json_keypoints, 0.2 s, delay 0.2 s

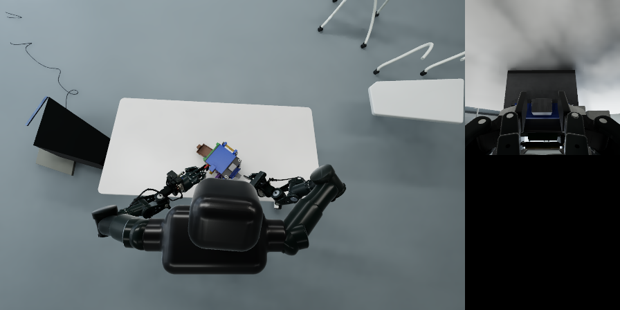R 272 -110 71, 43 56 -71, -79 62 0, 36. L 319 88 122, 66 -68 -32, -58 -73 35, 18. Camera 10 -45 1283, 31 0 -95, 2 -100 1
{"right": {"points": [220.4, -176.4, 156.3, 294.6, -126.8, 71.4, 250.4, -92.3, 71.4]}, "left": {"points": [239.5, 168.7, 160.2, 308.1, 73.5, 128.9, 330.4, 101.7, 115.3]}}

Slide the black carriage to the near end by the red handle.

{"right": {"points": [235.1, -157.8, 156.6, 310.1, -108.3, 72.0, 264.7, -73.1, 71.9]}, "left": {"points": [243.1, 172.3, 159.8, 313.8, 79.0, 127.6, 334.9, 106.8, 114.8]}}
